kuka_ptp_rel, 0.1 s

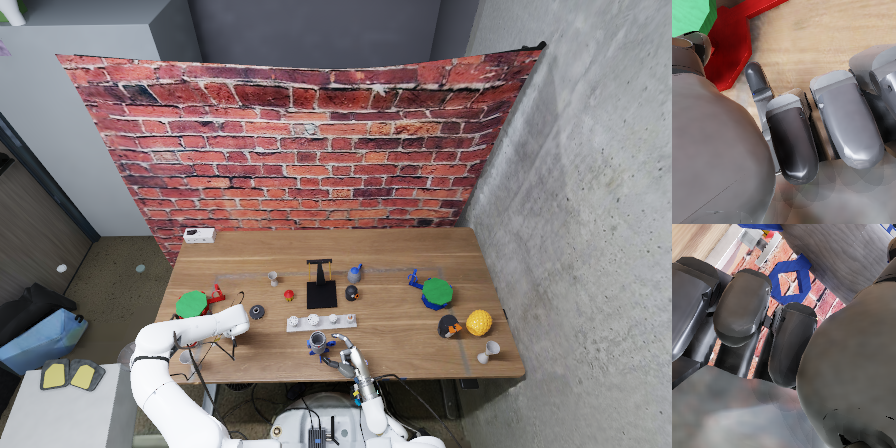R joints -75 -24 -30 -84 -13 41 -26, 396 -16 89, 35 92 -17, -93 36 2, 76, tips -77 -121 230, -72 -214 229, -30 -139 134, -6 -137 139, 10 -146 127. L joints -35 51 128 -100 126 -62 0, 554 454 72, 83 55 -11, 0 -20 -98, 31, tips -59 150 218, -59 191 219, -28 153 120, -7 157 116, 12 162 110. Camera -71 -41 1339, 65 0 -76, -2 -100 -1

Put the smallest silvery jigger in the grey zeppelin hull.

R: PTP_REL {A1 0.04, A2 0.12, A3 -0.05, A4 0.02, A5 -0.05, A6 -0.03, A7 0.03}
R: GRIP(78.6)
L: PTP_REL {A1 0.65, A2 -1.49, A3 -2.82, A4 1.29, A5 -2.25, A6 0.16, A7 -0.67}
L: GRIP(38.6)
L: SET_thumb({thumb_x -0.5, thumb_y -1.0, thumb_z 0.2})
L: SET_index({index_x -0.5, index_y 1.3, index_z 0.2})
